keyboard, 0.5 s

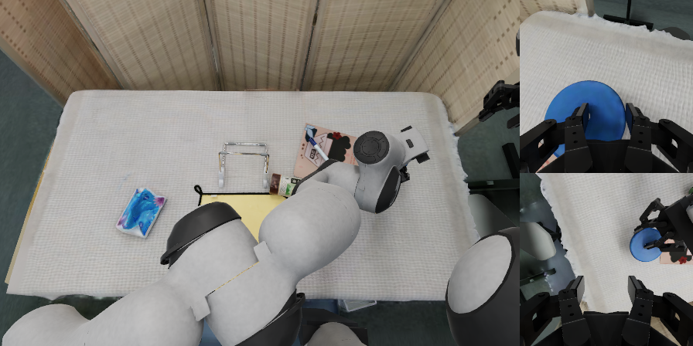R 526 525 334, 0 100 0, -95 0 31, 51. L 413 761 332, 58 78 24, 33 5 -94, 42. Camera 863, 0 93 36, 100 0 0

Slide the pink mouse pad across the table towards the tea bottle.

R> s1 L> d5 f46 s2 x39
